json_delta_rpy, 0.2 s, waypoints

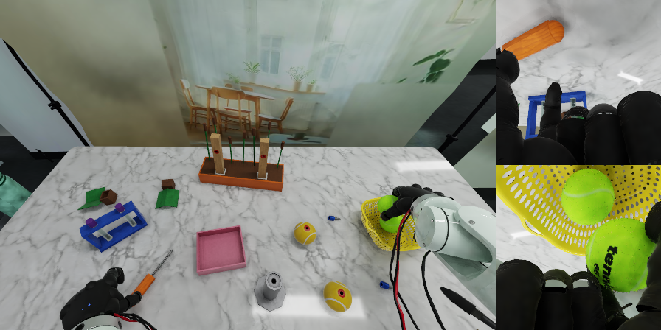R 469 -424 88, 24 25 -94, -71 70 0, 56, tips -12 -103 204, -7 -176 194, -10 -130 105, 7 -131 92, 23 -123 99. L 274 270 59, 31 -16 -94, 47 88 0, 45, tips -34 116 208, -38 177 193, -21 130 100, -12 126 85, 11 123 92. Camera 170 -11 611, 68 0 -74, 0 -100 0

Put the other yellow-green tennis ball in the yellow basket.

{"right": {"position": {"x": -1.0, "y": -1.2, "z": -13.1}, "rotation": {"roll": -0.1, "pitch": -0.1, "yaw": 0.0}, "grip": 0.13, "index": {"index_x": -0.1, "index_y": -0.2, "index_z": 0.0}}, "left": {"position": {"x": 0.2, "y": 0.3, "z": -0.3}, "rotation": {"roll": 0.0, "pitch": -0.1, "yaw": 0.0}, "grip": 0.51, "thumb": {"thumb_x": 0.7, "thumb_y": 0.3, "thumb_z": 0.0}, "index": {"index_x": 0.4, "index_y": -0.5, "index_z": -0.1}, "little": {"little_x": 0.0, "little_y": 0.0, "little_z": -0.1}}}
